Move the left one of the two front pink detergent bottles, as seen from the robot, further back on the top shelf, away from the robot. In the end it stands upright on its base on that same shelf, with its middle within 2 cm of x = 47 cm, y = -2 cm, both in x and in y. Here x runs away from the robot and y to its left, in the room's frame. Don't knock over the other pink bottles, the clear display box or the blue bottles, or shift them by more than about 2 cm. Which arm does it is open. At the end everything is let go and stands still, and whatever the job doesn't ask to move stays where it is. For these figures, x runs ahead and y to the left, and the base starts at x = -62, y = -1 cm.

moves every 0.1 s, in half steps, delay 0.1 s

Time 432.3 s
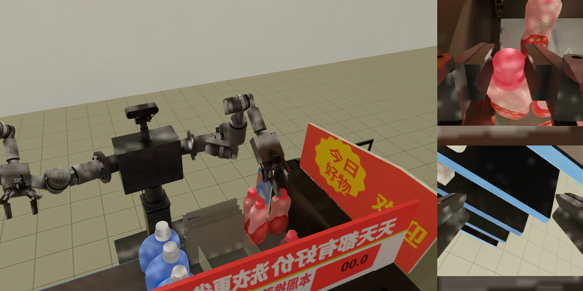C535 R320729463531562428433460437074e235716509 L558691454531561427408501462026e517707540 E500508

L507502485
L506504483
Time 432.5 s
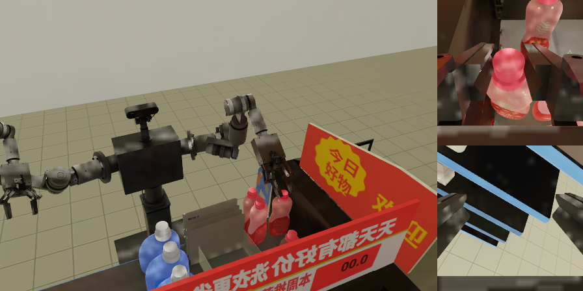C535 R320729463531562428433460437074e235716509 L559691452531561427408501462026e517706540 E500508

L506504483
L505502485
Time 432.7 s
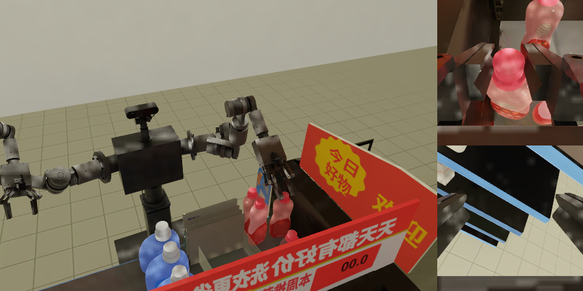C535 R320729463531562428433460437074e235716509 L559691450531561427408501462026e518706540 E500508

L506502487
L506502487
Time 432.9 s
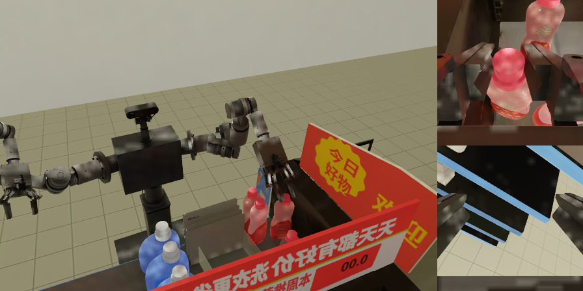C535 R320729463531562428433460437074e235716509 L560692449531561427408501462026e518706540 E500508

L505502489
L502502490
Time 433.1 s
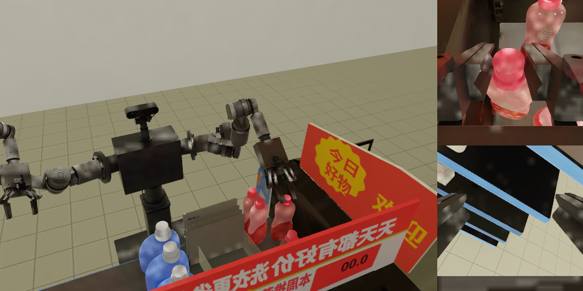C535 R320729463531562428433460437074e235716509 L560692447531561427408501462026e519705540 E500508

L502502490
L504502491
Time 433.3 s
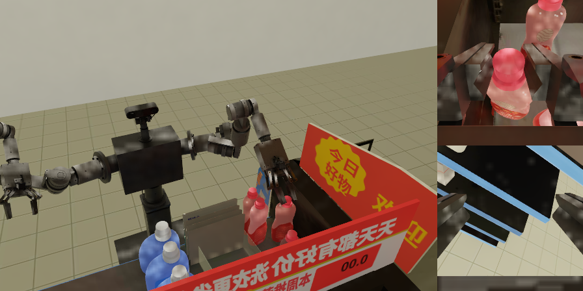C535 R320729463531562428433460437074e235716509 L561692446531561427408501462026e519705540 E500508

L503502493
L503502493
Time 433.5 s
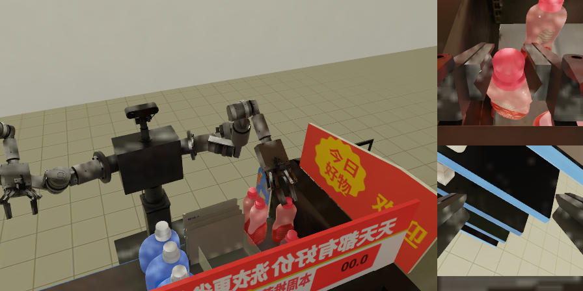C535 R320729463531562428433460437074e235716509 L561692445531561427408501462026e520705540 E500508

L502502495
L502500495
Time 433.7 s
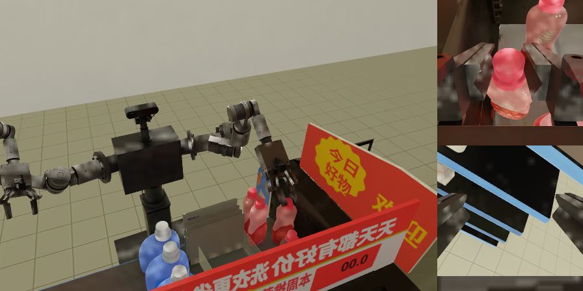C535 R320729463531562428433460437074e235716509 L561693445531561427408501462026e520705540 E500508

hold
L501502498
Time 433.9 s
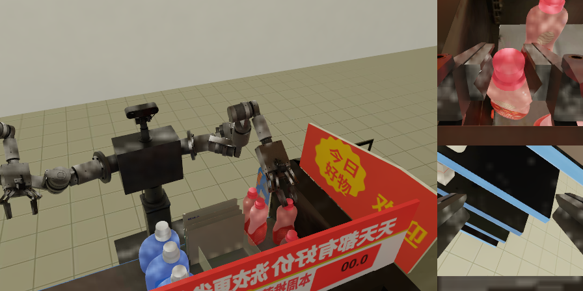C535 R320729463531562428433460437074e235716509 L561692444531561427408501462026e520705541 E500508

L501504498
L499504497
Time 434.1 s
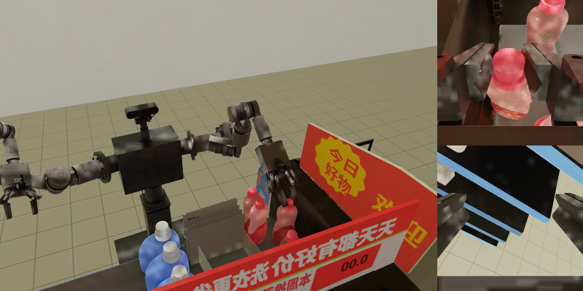C535 R320729463531562428433460437074e235716509 L562693444531561427408501462026e520705540 E500508

L499504497
L501504498
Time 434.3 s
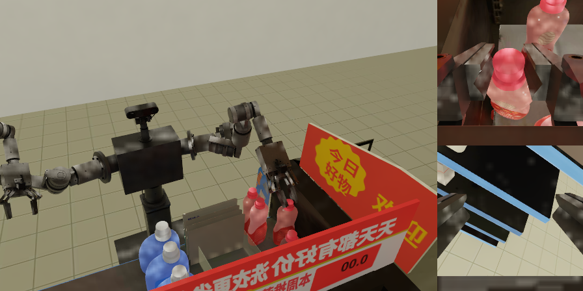C535 R320729463531562428433460437074e235716509 L562693444531561427408501462026e520705540 E500508

L501504498
L501506498
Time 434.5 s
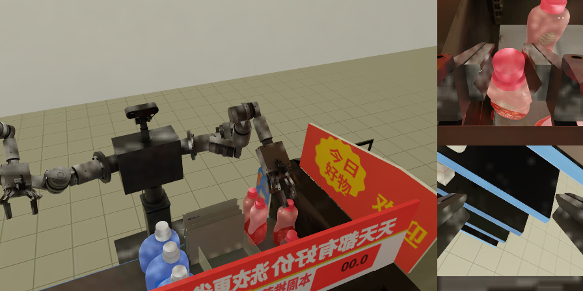C535 R320729463531562428433460437074e235716509 L562693444531561427408501462026e520705540 E500508

L501506498
L501506498
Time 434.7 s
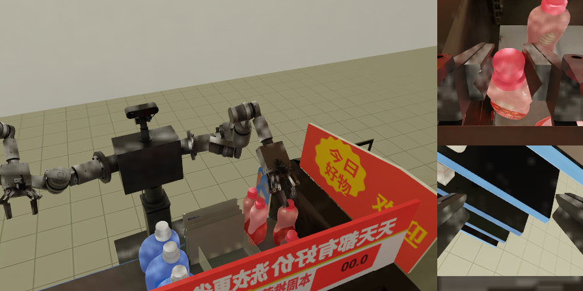C535 R320729463531562428433460437074e235716509 L562693444531561427408500462026e520706540 E500508

L499506497
L501506498
